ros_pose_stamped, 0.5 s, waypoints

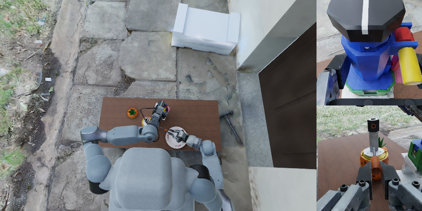R 284 -88 318, 40 88 -25, 92 -40 5, 12. L 456 -56 331, 76 -26 -59, -33 -94 -1, 65. Camera 70 -38 1529, 31 1 -95, 3 -100 0
right_pose: {position: {x: 0.2836, y: -0.0885, z: 0.3178}, orientation: {x: -0.655, y: -0.445, z: -0.521, w: 0.319}}
right_gripper: {position: 0.0124}
left_pose: {position: {x: 0.4559, y: -0.0555, z: 0.3310}, orientation: {x: 0.879, y: -0.151, z: 0.447, w: 0.073}}
left_gripper: {position: 0.0652}

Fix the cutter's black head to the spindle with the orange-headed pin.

right_pose: {position: {x: 0.2835, y: -0.0885, z: 0.3181}, orientation: {x: -0.655, y: -0.445, z: -0.521, w: 0.319}}
right_gripper: {position: 0.0000}
left_pose: {position: {x: 0.4590, y: -0.0578, z: 0.3874}, orientation: {x: 0.874, y: -0.150, z: 0.456, w: 0.076}}
left_gripper: {position: 0.0603}
